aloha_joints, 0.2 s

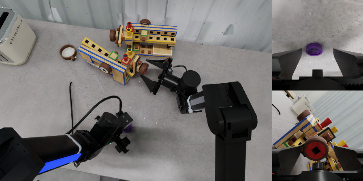R joints 12 145 68 77 -53 125, 480 -12 131, 43 90 0, 55 -26 79, 71. L joints -35 100 26 12 1 9, 241 74 36, 34 -29 -89, 69 72 3, 66. Camera 134 1 757, 37 3 -93, 8 -100 0
[-0.618, 1.743, 0.462, 0.213, 0.016, 0.163, 0.72, 0.213, 2.531, 1.184, 1.338, -0.919, 2.184, 0.77]

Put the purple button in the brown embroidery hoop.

[-0.621, 1.739, 0.472, 0.248, 0.063, 0.167, 0.71, 0.214, 2.540, 1.187, 1.347, -0.936, 2.367, 0.78]
